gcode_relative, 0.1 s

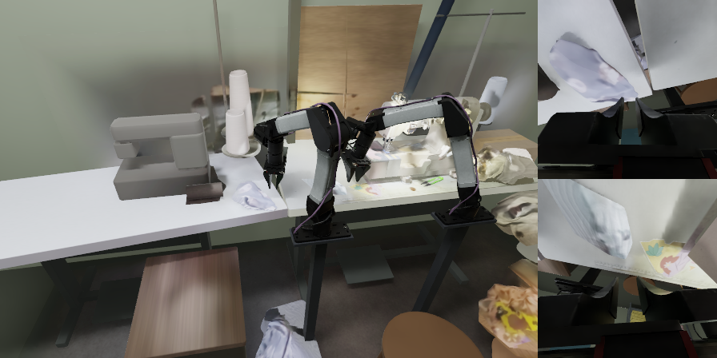R 211 86 77, 13 21 -97, 15 -97 -19, 36. L 213 409 79, 14 -1 -99, -33 -94 -4, 23. Camera -737 562 767, 82 -12 -57, -15 -99 -1

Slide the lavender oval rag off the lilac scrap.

T1 G91 G1 X0.9 Y1.7 Z-2.5 A0.1 B0.4 C-0.7 S36.0
T2 G91 G1 X0.0 Y4.0 Z-1.7 A0.3 B0.2 C-0.8 S23.7
